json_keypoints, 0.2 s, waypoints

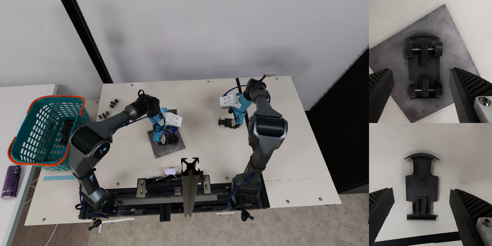R 346 -299 189, 3 21 -98, 99 -14 0, 73. L 271 18 197, -5 -20 -98, -98 22 0, 68. Camera -172 -49 1061, 50 -2 -86, -5 -100 -1
{"right": {"points": [342.8, -324.4, 306.4, 300.2, -292.7, 189.3, 391.7, -305.8, 188.9]}, "left": {"points": [276.4, 42.0, 314.4, 227.7, 27.7, 197.1, 313.5, 8.7, 196.7]}}

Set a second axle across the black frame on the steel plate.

{"right": {"points": [342.8, -324.4, 306.4, 299.6, -292.5, 189.3, 392.3, -305.9, 188.9]}, "left": {"points": [276.2, 41.6, 309.5, 227.0, 27.9, 192.3, 313.1, 9.0, 191.5]}}
